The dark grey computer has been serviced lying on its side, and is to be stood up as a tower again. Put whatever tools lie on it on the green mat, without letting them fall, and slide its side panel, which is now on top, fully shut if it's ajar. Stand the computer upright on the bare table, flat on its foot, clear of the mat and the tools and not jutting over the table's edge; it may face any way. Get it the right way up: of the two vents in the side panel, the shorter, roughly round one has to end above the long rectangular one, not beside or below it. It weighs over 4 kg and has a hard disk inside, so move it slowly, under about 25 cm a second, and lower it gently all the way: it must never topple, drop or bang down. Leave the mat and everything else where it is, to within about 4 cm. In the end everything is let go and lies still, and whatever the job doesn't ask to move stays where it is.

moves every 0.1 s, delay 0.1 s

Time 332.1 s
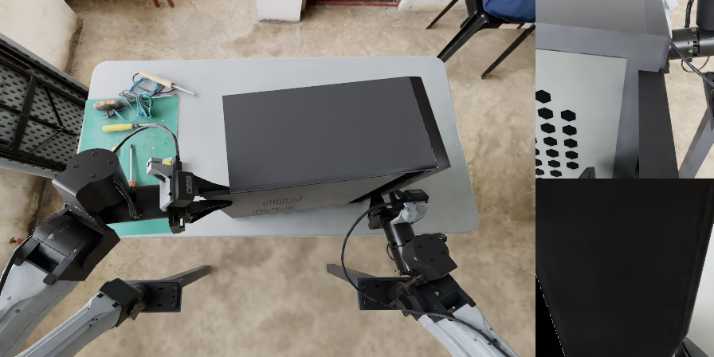C575 R572646279493526596600501507042 L483607267596527510513490401024

R507479481493503498500 L483498494512504495500
R509482478492504497500 L476499492512505492500
R511484478492504496500 L474499490512505491500
R513487481493505496500 L475498489512506490500
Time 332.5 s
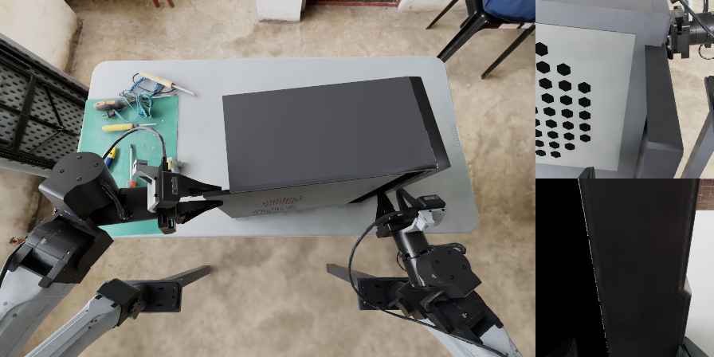C575 R570634273489525596599503511042 L478607267597523512514491401024

R514488484494506496500 L475497489511506490500
R522491489496503496500 L484497490511506493500
R531492494498500497500 L493496490511506496500
R539493499500492498478 L499497490510507498500
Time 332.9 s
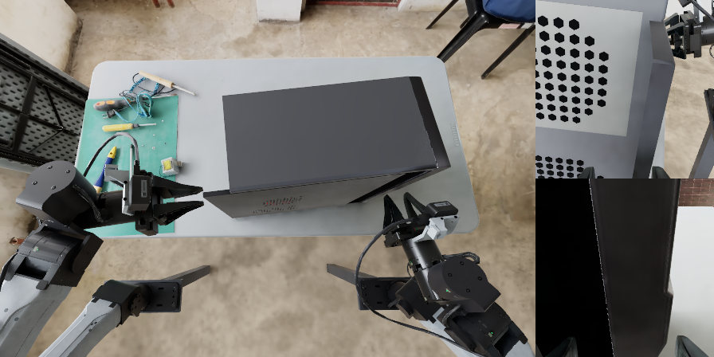C575 R574630269491528596600502508042 L471607266598515513515491401024

R529495501500479498478 L499500491510506499500
R507495505501465498468 L500501492509505499476
R489493511503454500479 L500501493509504499476
R481488513507452501494 L499502495509503500491
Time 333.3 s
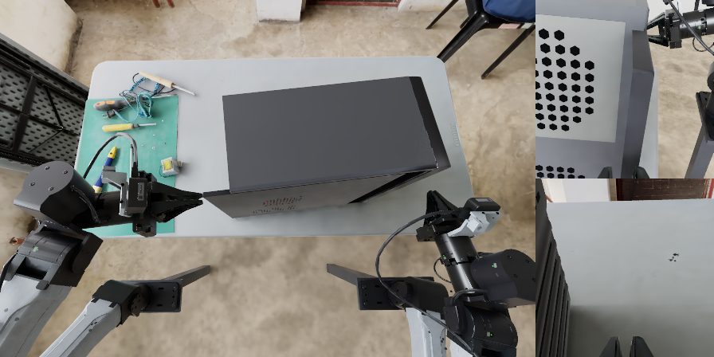C575 R592632271497532595600501503003 L471606265599513510511492401005

R476481512512454502500 L499501497508502500500
R468473509516456500500 L499501499506501500500
R468470507518461499500 L499501500503500500500
R477473507516467499500
